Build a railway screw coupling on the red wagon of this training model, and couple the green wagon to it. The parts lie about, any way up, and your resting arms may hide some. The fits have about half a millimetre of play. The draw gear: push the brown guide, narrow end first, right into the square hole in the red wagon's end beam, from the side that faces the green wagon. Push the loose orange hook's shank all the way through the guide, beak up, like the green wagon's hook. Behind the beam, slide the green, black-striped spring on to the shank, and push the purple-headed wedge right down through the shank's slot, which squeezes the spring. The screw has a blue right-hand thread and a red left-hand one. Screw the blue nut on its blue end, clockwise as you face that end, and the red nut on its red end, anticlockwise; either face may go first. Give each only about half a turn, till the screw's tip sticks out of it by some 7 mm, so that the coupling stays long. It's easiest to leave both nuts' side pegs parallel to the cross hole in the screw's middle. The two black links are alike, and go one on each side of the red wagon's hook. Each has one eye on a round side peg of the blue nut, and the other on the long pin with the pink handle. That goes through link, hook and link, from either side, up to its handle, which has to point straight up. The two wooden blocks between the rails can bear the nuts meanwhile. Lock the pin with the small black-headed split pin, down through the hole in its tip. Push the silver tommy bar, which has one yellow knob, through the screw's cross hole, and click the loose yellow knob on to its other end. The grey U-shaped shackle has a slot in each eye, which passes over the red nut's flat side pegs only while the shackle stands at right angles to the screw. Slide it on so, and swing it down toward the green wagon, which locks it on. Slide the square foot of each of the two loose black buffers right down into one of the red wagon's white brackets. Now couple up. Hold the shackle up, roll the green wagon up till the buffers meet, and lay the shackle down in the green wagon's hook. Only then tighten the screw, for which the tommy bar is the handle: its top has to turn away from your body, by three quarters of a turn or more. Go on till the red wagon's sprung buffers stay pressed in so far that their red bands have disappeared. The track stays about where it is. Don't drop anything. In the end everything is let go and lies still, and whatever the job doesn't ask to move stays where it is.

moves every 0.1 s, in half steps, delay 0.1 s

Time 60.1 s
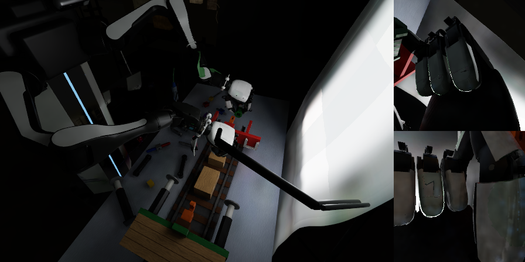C547 R525641358529571564409500541000 L551641409509591459593478471027

L489498496
L489498494
L490498492501502498490
L491498490
L491498490
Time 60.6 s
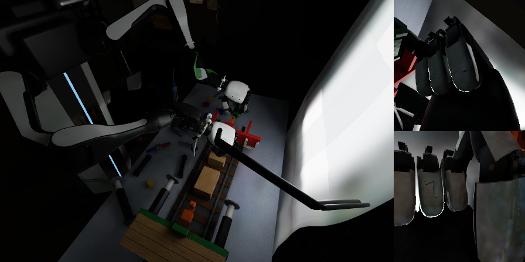C547 R525641358529571564409500541000 L548641408508591459592478469027

L494498492
L498498495
hold
hold
hold
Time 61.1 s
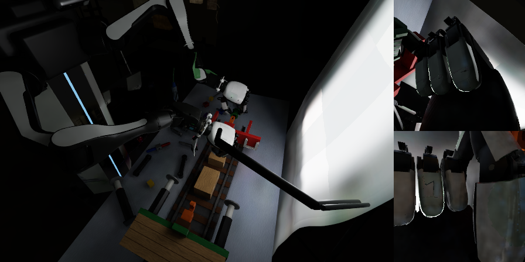C547 R525641358529571564409500541000 L547641407509591459592477468027

hold
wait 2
L500498500
L499496497
L498496495
L496496492501500498490
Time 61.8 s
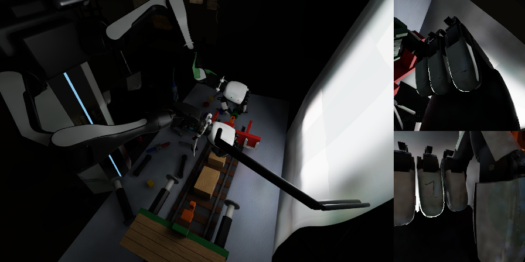C547 R525641358529571564409500541000 L547641406509591459592477469027

L498498495
L498498495
hold
hold
hold
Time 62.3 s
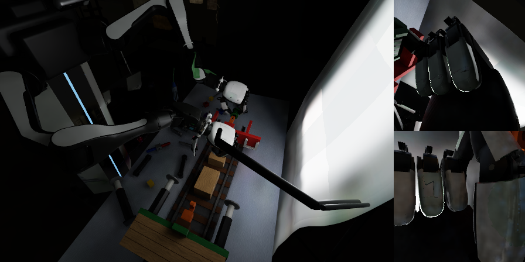C547 R525641358529571564409500541000 L547640406510591460592476469027

hold
L498500495
L495500490
L494502487
L495502490
L496502492
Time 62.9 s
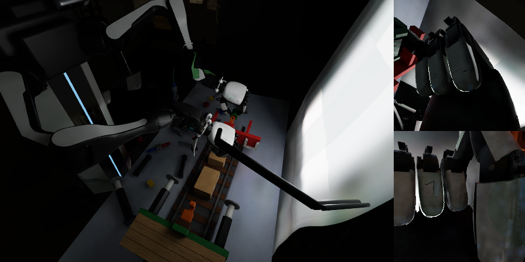C547 R525641358529571564409500541000 L546640404510591460592476469027

L498500493
L496500492
L496500492
L496500492
L496500492
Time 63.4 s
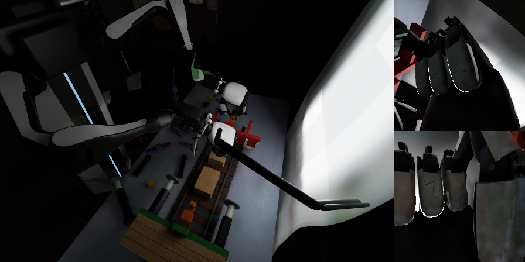C547 R525641358529571564409500541000 L545640403510591460592476469027

L498500493
L498500495
hold
hold
hold
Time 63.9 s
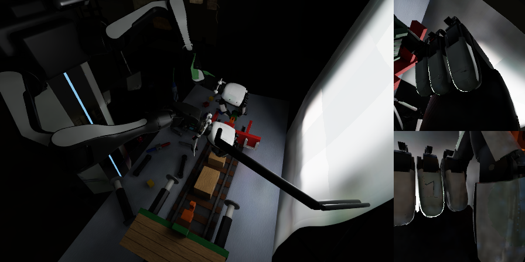C547 R525641358529571564409500541000 L545640402510591460592476469027

hold
L495502490
L490502480
L485502469497500501490
L484502467
L485502469
L484502467497502503490
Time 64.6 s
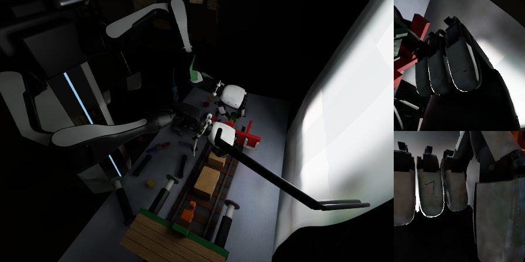C547 R525641357530571564409500542000 L544640399511591461592476470027

L481502462497504503490
R501500504 L481504457495506502490
R500500506 L480504455492506504490
R500500506 L481504457492508504490
R500500506 L478504452492508506490
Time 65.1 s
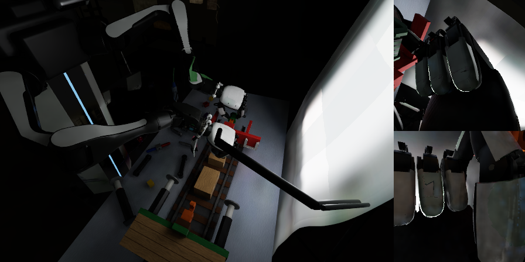C547 R525641357530572563409500542000 L543640398513592464593476472027

R500500506 L476504447492510506490
R501500504 L473504442490510505490
R501500504 L472504440490512505490
R501500504 L472504440490512505490
R501500504 L472504442489514507490
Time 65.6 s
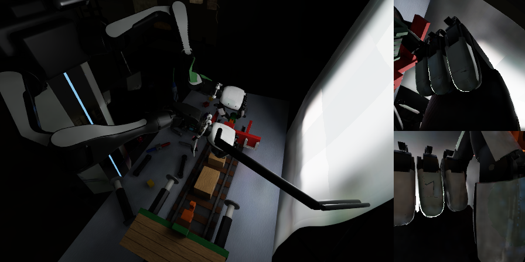C547 R525641357530572563409500542000 L543640398514593465594476474027

R501500504 L472504442487514506490
R501500504 L472504442487514506490
L472504442487514506490
L472504442487516506490
R499500504 L472504442489516507490
L472504442489514507490
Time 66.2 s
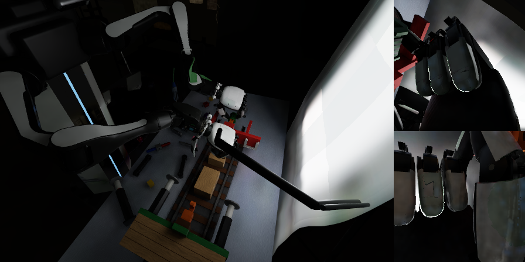C547 R525641357530572563409500542000 L543640398514593465594476474027

L473504442489514507490
L473504442487514506490
L473504442487514506490
L473504444489516507490
L473504444489516507490
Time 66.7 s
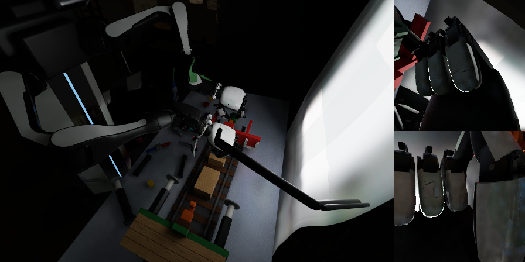C547 R525641357530572563409500542000 L543640398514593465594476474027

L473504444489514507490
L475504445489514507490
L474504447490514505490
L475504449490514505490
L479504457492512504490
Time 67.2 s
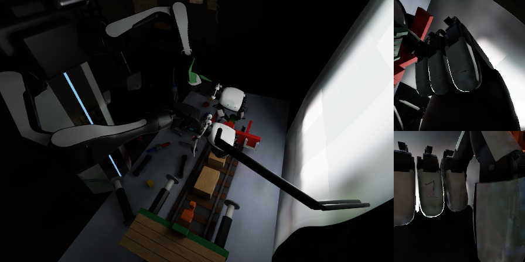C547 R525641357530571564409500542000 L541640394511592462593477472027

L491502482
L493502489
L494502492
L494502492
L496502494
L496502494
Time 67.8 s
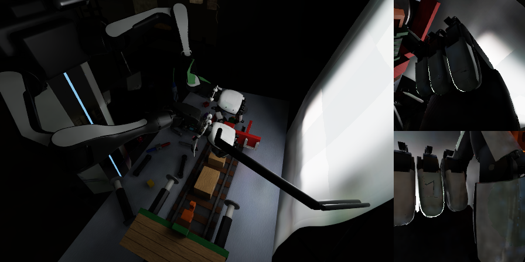C547 R525641357530571564409500542000 L540641391510591460592477470027

L497502497
L497500497
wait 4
L498502499500500500518
L498502499500500500518
L500500500502500501515
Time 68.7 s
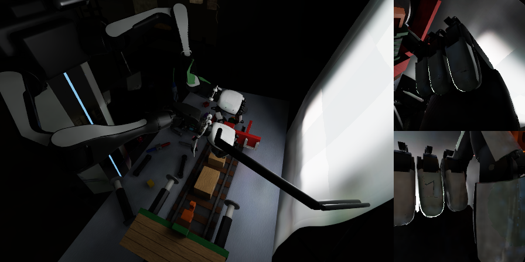C547 R525641357530571564409500542000 L538641388508590458592477468031

L507498511503498499509
L511498512501496498507
L511498512503496497506
L509498511503498497505
L507498509
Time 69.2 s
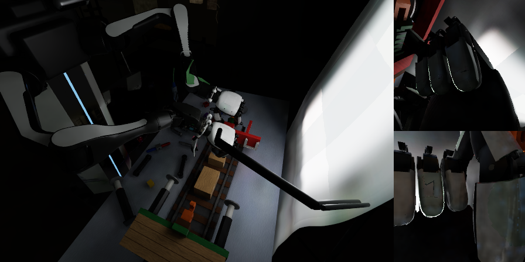C547 R525641357529571564409500542000 L538641388507591458592478468035

L506498508
L504498506
L503500503
L503500503
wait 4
R488500473 L495470507
R474502447 L492442512
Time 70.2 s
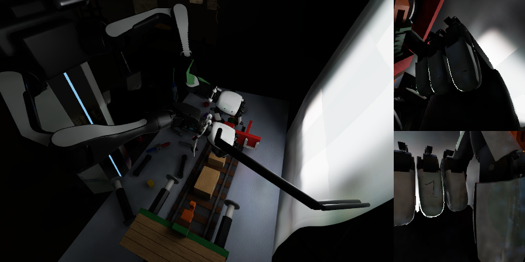C547 R524641358529571564409500541000 L538640390507591460592478467036

R477504450 L495450509
R473504436490504503500 L483472519494496511500
R467500431486502504500 L467486535497494522500
R463498436487502502500 L464484536496496524500
R460496433489502502500 L460478541497496522500
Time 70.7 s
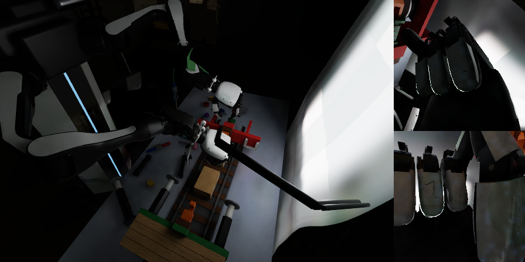C547 R519641346529574560409502541000 L534633394500591459594486469036

R456496430488502504500 L452476547498498525500
R456494430489502502500 L446474545496500524500
R454492431489504502500 L445484530492504523500
R450492430487504502500 L441494518492508523500
R453492435489502502500 L442500509493510519500
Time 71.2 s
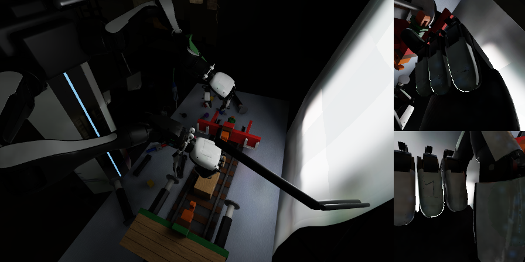C547 R509639332528581552409505541000 L522630404481589459595505468036

R451490434488502504500 L445508506493514519500
R449488434489502502500 L448520510496518518500
R451488439491504501500 L454522510499516516500
R448488437489502502500 L461520516499518515500
R446486435488502504500 L463518517497520516500
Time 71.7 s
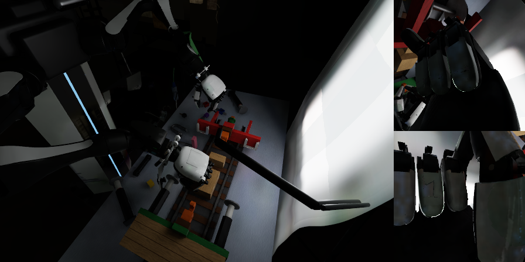C547 R499636319526586544409507541000 L509633406462584460587518455036

R449486440489502502500 L467518522497520516500
R447484439491504501500 L478512528496520511500
R442482440489502502500 L484508535497524509500
R446484441489504502500 L488506534497522508500
R446482441489504502500 L491500537495522507500
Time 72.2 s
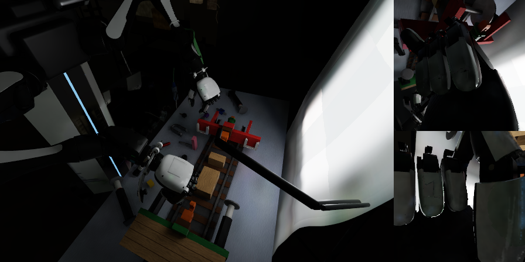C547 R486632305525591534409510540000 L501637412445577468573526437036

R442482442489502502500 L493494538494524506500
R445482445490502503500 L496492537494522504500
R441482444489504502500 L496488535494522504500
R441480444489504502500 L493484532493524508500
R442480446489502502500 L494486530494524506500
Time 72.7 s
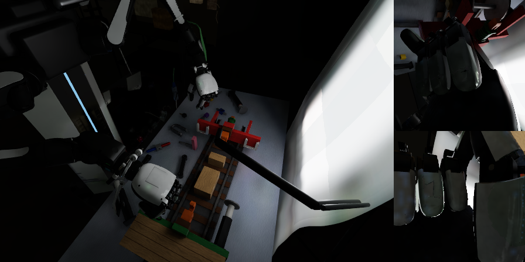C547 R475628294523594526409512539000 L499636420436573475559526423036

R441478446489504502500 L498496518490520505500
R439476445487504502500 L495506509487516508500
R441478450489504502500 L490514503486514510500
R439478449487504502500 L493540491487498508500
R437474449487504502500 L496562480487482506500
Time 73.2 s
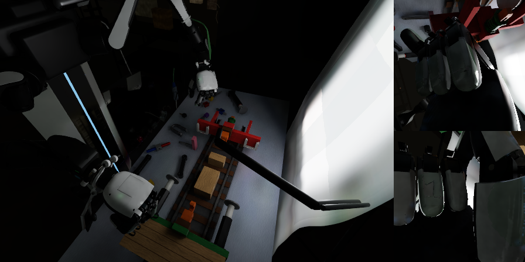C547 R462623282522596515409515538000 L500636423430568477547518414036

R437476451486502504500 L489568477489478507500
R436474453486504504500 L490568486492478506500
R432472453484504505500 L498566493495474502500
R436472459484504503500 L499562497496476501500
R435470461482504502500 L510546514496480492500
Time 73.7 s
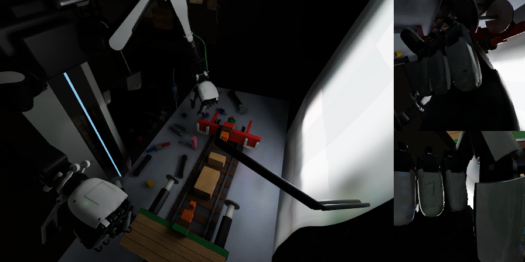C547 R449616272520598502408518536000 L501651420438567459564513424036

R430468463477504505500 L526534530497484484500
R435472467478504507500 L527524533499488485500
R457486479487504506500 L536510536499492478500
R480496491495502502500 L541502542500494475500
R492500497 L534498535501494479500
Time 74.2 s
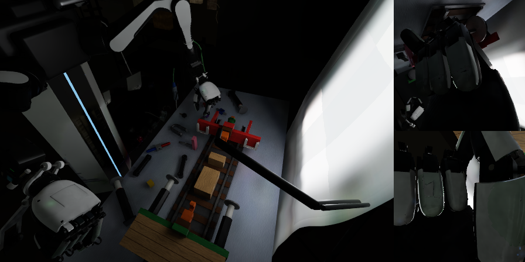C547 R439611267519598490409521536000 L510655429456577453572500431036

R494502500 L528496529500496481500
R496502501 L525496526500498483500
L523498525501498485500
L518498521502500488500
L507508509500500494500
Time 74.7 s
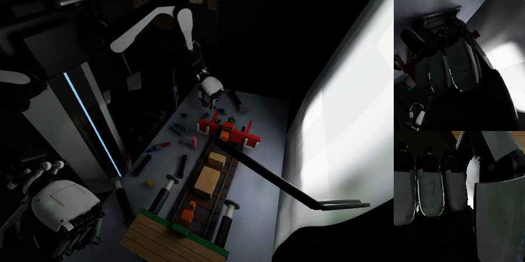C547 R438612267517598490408520535000 L517654435467582454573491432036

L498516499
L495518496
L496518494
L496518494
L496518494
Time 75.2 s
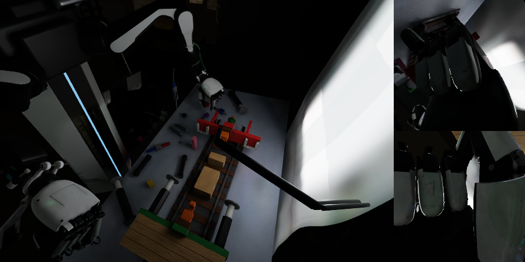C547 R438612267517598490408520535000 L517657435469583454573489432036

L495514496
L497508497
L499504497
hold
hold
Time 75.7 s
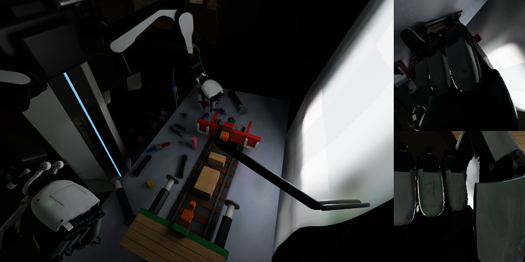C547 R438612267517598490409520535000 L517659434469583453573489432036

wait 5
L498512495
L496522492500502500500
L494520494
L496518494499502502500
L498516495
L498516495
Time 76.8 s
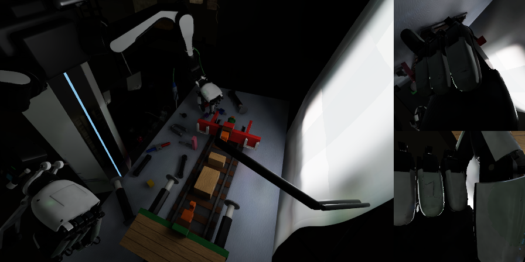C547 R438612267517598490409520535000 L516663433468583454572489431036

L497514497500502500500
L498514495
L499514496
L499512497
L498506499500500500463
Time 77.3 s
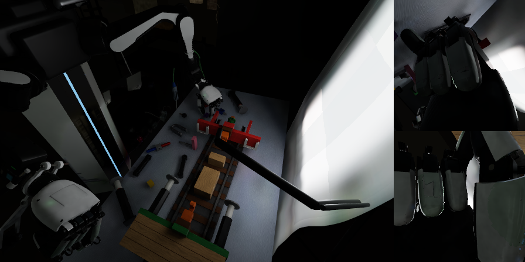C547 R438612267517598490409520535000 L516666432468583454571489430036

L498504499500500500463
L498502499499498502477
L498502499499498502487
L498502499502500501487
L498502499502500501487
L499500502
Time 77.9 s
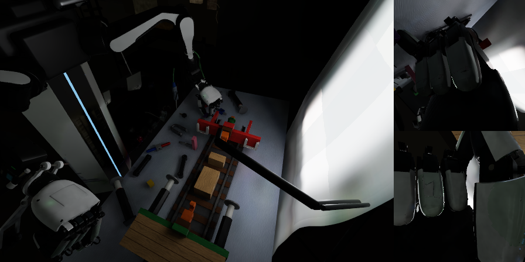C547 R438612267517598490409520535000 L516666432468583454571489430016

hold
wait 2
L500470500501500498490
L500440500499502496490
L506428494500512483490
L512428489502518469490
